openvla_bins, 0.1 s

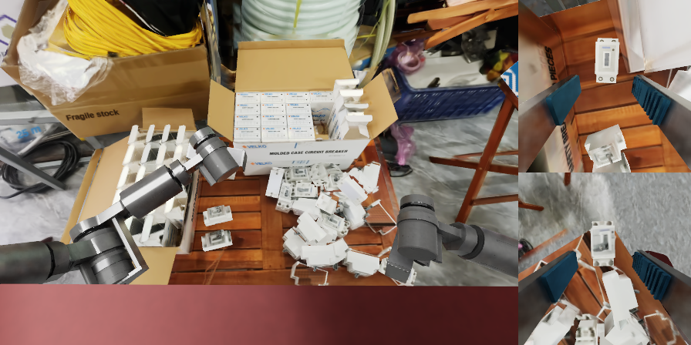R 371 239 651, 32 60 73, -50 76 -41, 67. L -106 -23 779, 2 15 99, 99 17 -4, 61. Base. Head 0 62. Camera 782, 0 -47 -88

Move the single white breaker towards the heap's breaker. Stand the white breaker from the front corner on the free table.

128 128 128 128 128 128 226 127 130 135 132 130 129 190 128 128 128 128 128
